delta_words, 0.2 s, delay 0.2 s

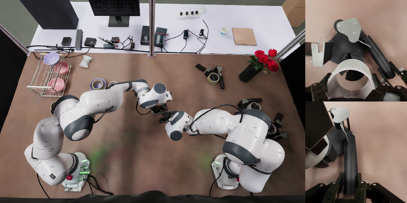R 128 1158 341, -4 83 56, 100 -1 9, 33. L 47 1092 394, 0 100 2, 89 1 -46, 83. Camera 1182, 1 92 38, 100 -1 0

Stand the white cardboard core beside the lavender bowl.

R left 8 up 2 near 4 tipleft 1 close 33 L left 8 up 29 away 3 tipnear 1 close 40
